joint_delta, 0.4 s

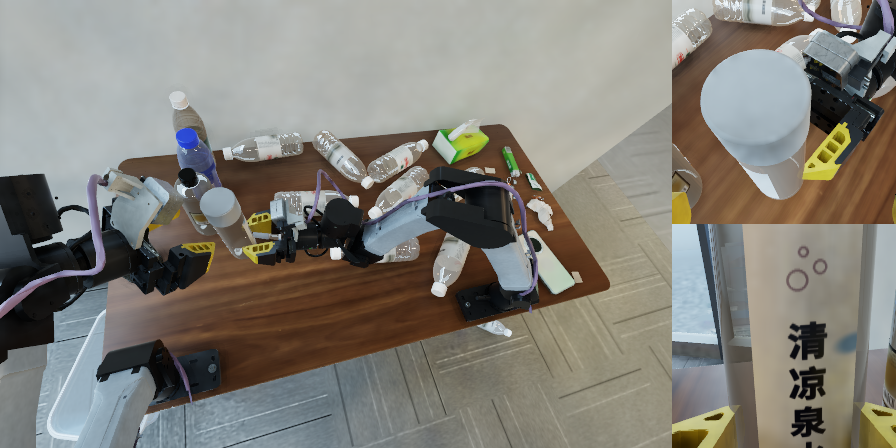R joints 63 134 65 72 -21 3, 207 176 130, 10 99 6, 99 -10 -2, 42. L joints 1 40 53 -64 46 37, 165 249 269, 46 -71 -53, -82 -57 6, 79. Camera -69 145 687, 43 -23 -87, -24 -96 13

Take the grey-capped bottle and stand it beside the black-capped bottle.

R501498504529477492494 L500500500500500500501
